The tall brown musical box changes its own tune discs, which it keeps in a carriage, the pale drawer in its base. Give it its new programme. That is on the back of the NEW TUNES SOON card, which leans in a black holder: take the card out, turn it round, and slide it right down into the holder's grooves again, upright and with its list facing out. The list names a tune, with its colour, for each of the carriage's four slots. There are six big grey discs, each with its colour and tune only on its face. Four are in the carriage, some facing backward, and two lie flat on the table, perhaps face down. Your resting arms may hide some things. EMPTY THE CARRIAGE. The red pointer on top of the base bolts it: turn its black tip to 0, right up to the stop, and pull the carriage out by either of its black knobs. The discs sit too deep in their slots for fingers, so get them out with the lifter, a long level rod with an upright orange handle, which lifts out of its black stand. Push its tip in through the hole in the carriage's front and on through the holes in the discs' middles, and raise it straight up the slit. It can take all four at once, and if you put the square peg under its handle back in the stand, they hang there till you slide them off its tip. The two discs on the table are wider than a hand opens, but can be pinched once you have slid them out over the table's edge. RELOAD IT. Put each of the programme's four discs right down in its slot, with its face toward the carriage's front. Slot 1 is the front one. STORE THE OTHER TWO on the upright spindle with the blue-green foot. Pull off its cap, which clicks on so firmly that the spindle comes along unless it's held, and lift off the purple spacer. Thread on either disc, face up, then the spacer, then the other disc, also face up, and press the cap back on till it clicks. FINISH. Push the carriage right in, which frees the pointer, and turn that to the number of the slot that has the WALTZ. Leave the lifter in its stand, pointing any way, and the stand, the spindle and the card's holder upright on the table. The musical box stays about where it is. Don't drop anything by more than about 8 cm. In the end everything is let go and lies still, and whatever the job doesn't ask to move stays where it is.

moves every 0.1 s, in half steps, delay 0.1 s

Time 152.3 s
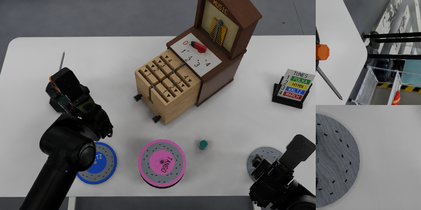C564 R584713301535587535571500430043e617635216 L421686362436539566572501569020e427658240

R505446492505492492500
R498462478507482483500
R500476472510476475500
R495492460508472473500
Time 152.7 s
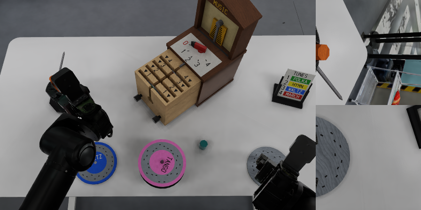C564 R585704300539581543577497436043e620630215 L421686362436539566572501569020e427658240

R493494458508472475500
R493494460508472475500
R493494460508472473500
R493494460508474473500
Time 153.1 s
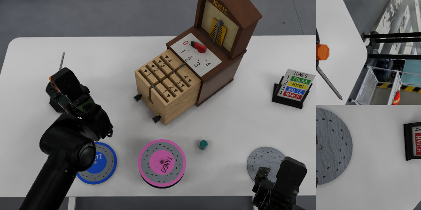C564 R585702294544569557586486451043e622627211 L421686362436539566572501569020e427658240

R495494458508474473500
R495494460508474475500
R495496458508474473500e501488466
R495500458508472473500e499492462
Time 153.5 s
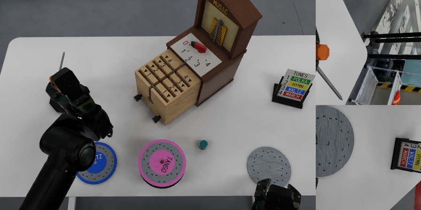C564 R583699288544555571590472466043e623624208 L421686362436539566572501569020e427658240

R499504458506474473500
R505508459508476471500
R503510460508474471500
R503514458508474471500
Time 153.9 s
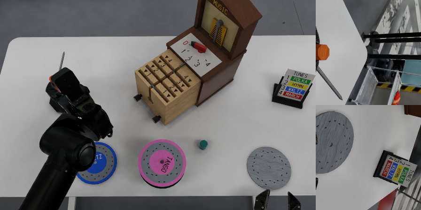C564 R581697282538541583589458480043e623622202 L421686362436539566572501569020e427658240

R503512460508474469500e493496462
R501514460508474469500e491498457
R505516459508478471500
R503518464508476471500
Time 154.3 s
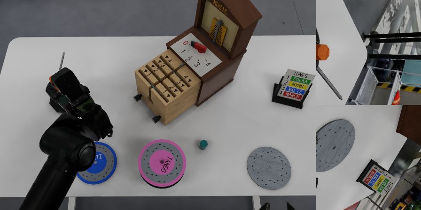C564 R580698275527527592581442493043e622622197 L421686362436539566572501569020e427658240

R501518466508474471500
R501518468510474469500e492502475
R502518472510474469500e490502471
R504520474510476471500
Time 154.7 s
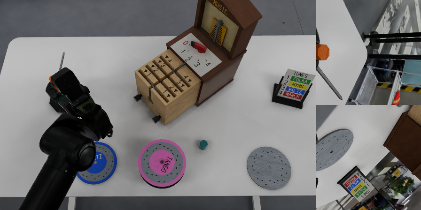C564 R578699270513515598569428502043e622622194 L421686362436539566572501569020e427658240

R504520478510476471500
R503522482510474471500
R501520486510474471500
R503520490510474469500e491506487
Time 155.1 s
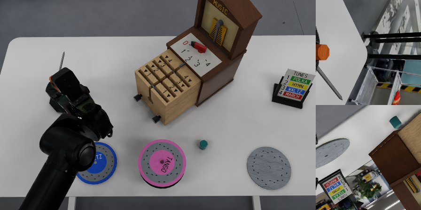C564 R577702266496506600553415507043e620623192 L421686362436539566572501569020e427658240

R503520492510474469500e491508485
R509520493512476471500
R506520498512476471500
R504518502512476471500
